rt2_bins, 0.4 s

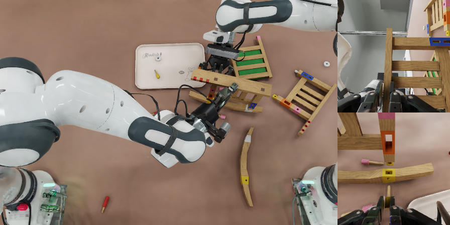R 415 -161 34, -69 18 -70, 24 97 2, 11. L 308 -196 214, 70 -71 -2, -2 0 -100, 12. Camera -82 7 1034, 35 2 -94, -1 -100 -2

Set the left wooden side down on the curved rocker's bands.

0 128 128 128 128 128 128 255 129 128 128 128 128 128 255
